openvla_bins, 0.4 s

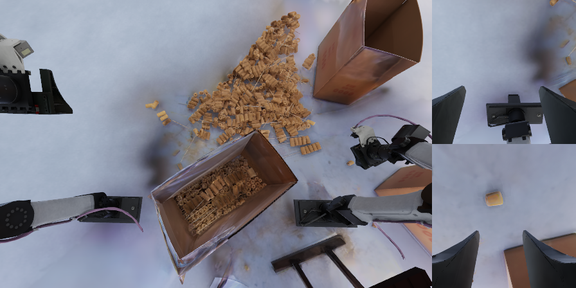R 635 68 748, 11 6 99, 87 -49 -7, 51. L -445 -98 468, 3 -18 98, 100 4 -2, 87. Camera 830, -1 -28 -96

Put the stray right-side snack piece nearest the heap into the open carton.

130 135 152 113 116 134 152 128 128 128 128 128 128 255
